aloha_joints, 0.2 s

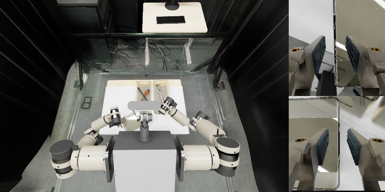R joints -2 99 40 -83 18 90 28, 419 -41 101, 39 25 -89, 48 -88 -4, 26. L joints -5 99 -32 -91 -47 116 -104, 300 184 73, -5 -7 -100, 47 -88 4, 29. Camera -92 -6 1303, 48 1 -87, 0 -100 -1
[-0.090, 1.724, -0.563, -1.584, -0.818, 2.032, -1.811, 0.39, -0.036, 1.729, 0.694, -1.447, 0.307, 1.573, 0.492, 0.34]

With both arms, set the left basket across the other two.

[-0.075, 1.740, -0.498, -1.652, -0.746, 2.067, -1.879, 0.40, -0.036, 1.729, 0.694, -1.447, 0.307, 1.574, 0.492, 0.35]
